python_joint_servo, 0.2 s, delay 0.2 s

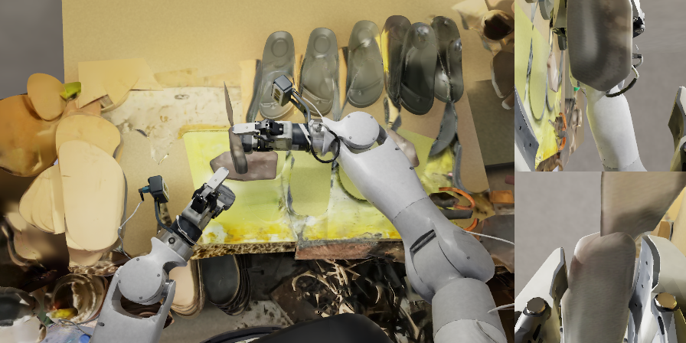R joints -42 -66 36 -48 51 -15 65, 542 -16 139, 17 98 4, 6 3 -100, 41. L joints 98 -79 -68 -106 -9 3 -20, 447 18 140, 73 -68 0, 0 0 100, 87. Camera 127 2 957, 37 -5 -93, -14 -99 0
right.servo_j([-0.727, -1.145, 0.627, -0.831, 0.883, -0.269, 1.126])
right.gripper.move(0.041)
left.servo_j([1.705, -1.380, -1.191, -1.845, -0.153, 0.049, -0.354])
left.gripper.move(0.087)

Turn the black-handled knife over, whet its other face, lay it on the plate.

right.gripper.move(0.000)
left.servo_j([1.609, -1.447, -1.156, -1.746, -0.135, 0.066, -0.338])
left.gripper.move(0.088)
